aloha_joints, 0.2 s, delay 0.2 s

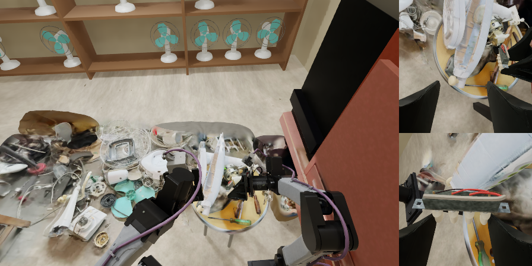R joints -2 90 41 -10 -70 -12, 272 -83 693, 21 93 -30, 64 -36 -68, 64. L joints -41 52 58 -41 -19 -32, 232 78 843, 79 -26 -55, -13 -95 27, 60. Camera -100 59 1482, 67 -3 -74, -6 -100 -2
[-0.708, 0.910, 1.013, -0.719, -0.325, -0.556, 0.69, -0.035, 1.570, 0.711, -0.179, -1.214, -0.217, 0.73]

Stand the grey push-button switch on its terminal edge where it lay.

[-1.053, 0.918, 0.816, -0.420, -0.701, -0.758, 0.60, -0.037, 1.509, 0.795, -0.361, -1.144, 0.072, 0.27]
